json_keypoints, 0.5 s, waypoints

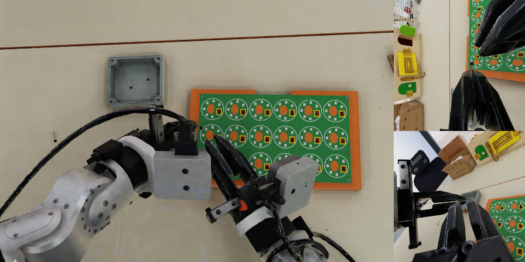R 300 16 116, 85 53 -4, 49 -81 -32, 8. L 325 49 105, 58 -53 -62, -73 0 -68, 2. Camera 163 -12 690, 26 9 -96, 1 -100 -8
{"right": {"points": [197.6, -46.6, 120.9, 292.7, 27.9, 120.7, 306.5, 4.9, 111.6]}, "left": {"points": [255.4, 112.5, 179.2, 317.0, 49.4, 97.2, 332.9, 49.4, 112.0]}}

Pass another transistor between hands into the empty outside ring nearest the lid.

{"right": {"points": [201.5, -48.6, 116.2, 296.5, 25.9, 120.7, 310.7, 3.0, 111.6]}, "left": {"points": [249.9, 112.8, 175.3, 315.6, 39.2, 106.4, 330.6, 43.6, 118.8]}}
